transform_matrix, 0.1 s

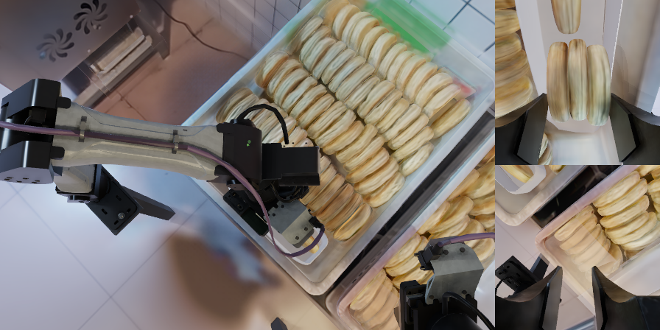R 245 -250 227, 25 33 -91, 79 -61 -1, 33. L 228 40 93, -2 -33 -94, -100 3 2, 66. Camera 149 -7 795, 15 15 -98, 70 -72 0
right matrix: 0.562 0.790 0.245 0.245 0.717 -0.613 0.331 -0.250 0.412 -0.010 -0.911 0.227; gripper: 0.033
left matrix: -0.024 -0.999 -0.025 0.228 -0.943 0.031 -0.333 0.040 0.333 0.016 -0.943 0.093; gripper: 0.066

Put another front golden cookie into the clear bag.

right matrix: 0.562 0.790 0.245 0.245 0.717 -0.613 0.332 -0.249 0.413 -0.010 -0.911 0.227; gripper: 0.034
left matrix: -0.024 -0.999 -0.023 0.232 -0.944 0.031 -0.328 0.039 0.329 0.014 -0.944 0.086
